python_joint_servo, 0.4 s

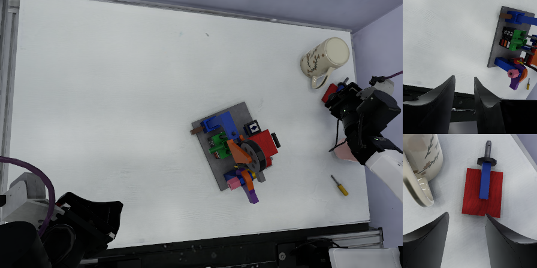R joints -6 109 66 8 22 13, 490 -411 76, 72 -44 -53, -51 -86 3, 43. L joints 6 56 68 -66 16 -40, 216 261 229, 58 -22 -79, 47 -70 54, 23. Camera 297 199 700, 12 -23 -97, -2 -97 23
right.servo_j([-0.099, 1.896, 1.147, 0.142, 0.380, 0.219])
right.gripper.move(0.043)
left.servo_j([0.098, 0.986, 1.179, -1.160, 0.275, -0.690])
left.gripper.move(0.023)

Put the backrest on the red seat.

right.servo_j([-0.126, 1.925, 1.089, 0.273, 0.433, 0.256])
right.gripper.move(0.044)
